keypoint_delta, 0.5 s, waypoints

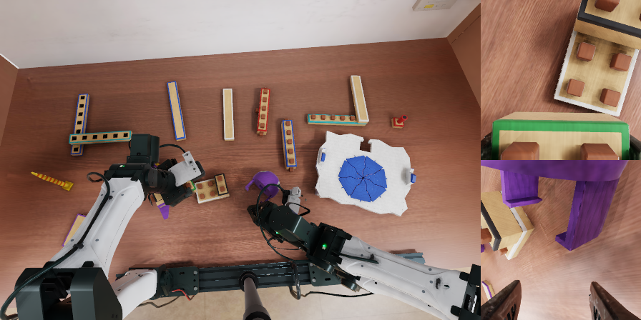R 44 730 93, -58 71 39, 58 70 -41, 46. L -155 718 176, 35 92 18, 49 -2 -87, 63. Camera 786, 0 95 32, 100 0 0

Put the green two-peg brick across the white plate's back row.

R500499502496498498502504495 L518520492503489519564486455
